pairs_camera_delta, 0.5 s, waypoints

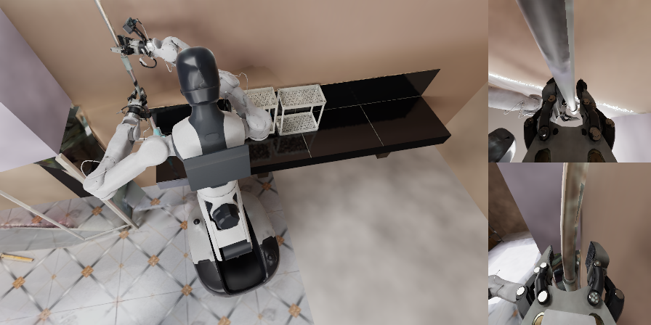R -578 -525 1177, -99 -4 -9, -3 -80 61, 64. L -557 -387 1408, 12 -95 28, -99 -13 0, 21. Camera 1480, -1 -54 -84

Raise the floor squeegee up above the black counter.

R: position x=+0 y=+0 z=+0 rotation rx=+0.3 ry=+0.2 rz=+0.0 grip=-64 | L: position x=+0 y=+0 z=-1 rotation rx=+0.1 ry=+0.0 rz=+0.0 grip=-21
